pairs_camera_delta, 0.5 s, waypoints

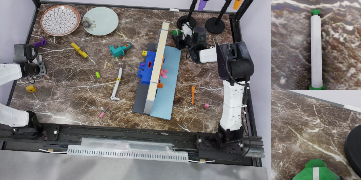R 224 -297 1106, -42 -58 70, 89 -41 20, 46. L -468 -99 1014, -12 -9 99, 98 -20 10, 16. Camera 926, 2 -39 -92

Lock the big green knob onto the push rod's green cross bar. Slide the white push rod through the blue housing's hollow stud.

R: position x=+1 y=-1 z=-55 rotation rx=+7.4 ry=+1.0 rz=-9.3 grip=-12 | L: position x=+29 y=-14 z=-43 rotation rx=-1.5 ry=+2.9 rz=+9.6 grip=-16
